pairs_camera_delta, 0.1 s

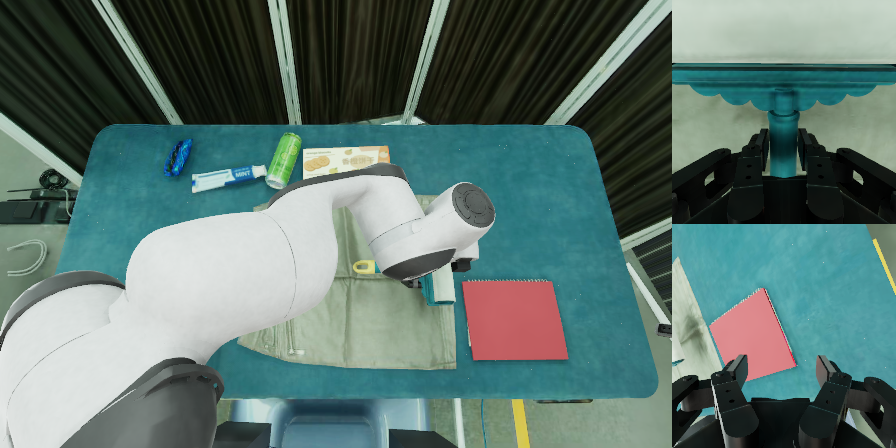R 616 210 660, -45 7 89, 76 55 34, 62. L 143 91 796, -14 36 92, 0 93 -36, 26. Camera 867, 0 -36 -93

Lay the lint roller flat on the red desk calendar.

R: position x=+5 y=+2 z=+4 rotation rx=-1.6 ry=-0.5 rz=-2.5 grip=+1 | L: position x=+0 y=+0 z=+0 grip=-26
